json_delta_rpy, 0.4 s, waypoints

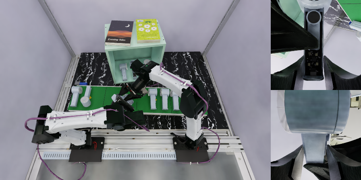R 201 92 221, -46 65 -61, -82 -57 2, 38. L 189 115 248, 78 7 -62, -49 68 -55, 30. Camera -117 8 853, 51 1 -86, 1 -100 -1

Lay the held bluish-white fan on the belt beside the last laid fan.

{"right": {"position": {"x": -3.1, "y": 1.7, "z": -8.9}, "rotation": {"roll": -0.7, "pitch": 0.4, "yaw": 0.2}, "grip": 0.00}, "left": {"position": {"x": -0.5, "y": -1.6, "z": -1.2}, "rotation": {"roll": -0.5, "pitch": -0.1, "yaw": 0.3}, "grip": 0.67}}
